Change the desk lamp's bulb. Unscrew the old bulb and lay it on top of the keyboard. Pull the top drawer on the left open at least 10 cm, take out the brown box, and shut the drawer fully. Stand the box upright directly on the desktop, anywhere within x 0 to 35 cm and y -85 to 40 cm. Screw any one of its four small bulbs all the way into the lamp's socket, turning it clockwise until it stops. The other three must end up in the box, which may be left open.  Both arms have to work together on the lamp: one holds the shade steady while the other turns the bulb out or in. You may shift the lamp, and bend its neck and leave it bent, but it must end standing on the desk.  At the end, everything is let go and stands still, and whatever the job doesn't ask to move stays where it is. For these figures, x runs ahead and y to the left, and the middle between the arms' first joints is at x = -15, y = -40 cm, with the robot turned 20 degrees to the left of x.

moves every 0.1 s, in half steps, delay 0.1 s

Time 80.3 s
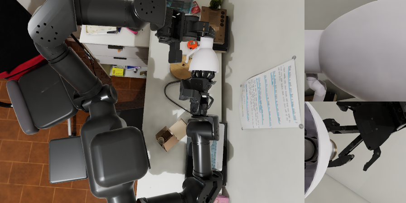C579 R554649326510471595580446475033e546681189 L559645346588548507452583530050e429594322

hold
R498500499502496513490
R500500500503492525490
R500500500500500500490
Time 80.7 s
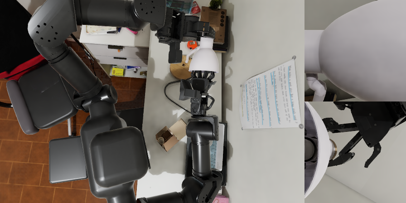C579 R554649326510471595584451476034e546682189 L559645346588548507452583530050e429594322

R500500500500500500490
R500500500500498507490
hold
hold
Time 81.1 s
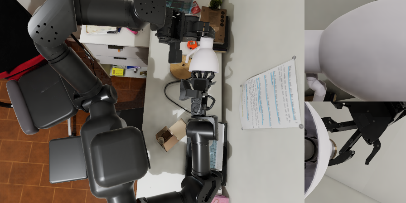C579 R554649326510471595585453477033e545683189 L559645346588548507452583530050e429594322

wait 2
R500502493
R499504486
R498504487
R499502495 L500500507
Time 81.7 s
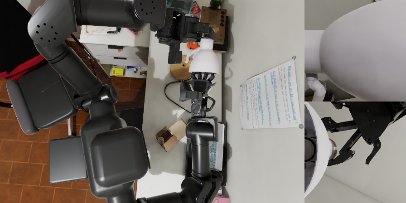C579 R554649325511471595585454476033e545684188 L559645344588548505453583530050e429594322

L501498510
L501498510
L501498510
L499498509
L499498509
L501498510
R498502499500500500514 L499498509
R498502499500500500514 L499498509
R498502499501500498511 L499498509
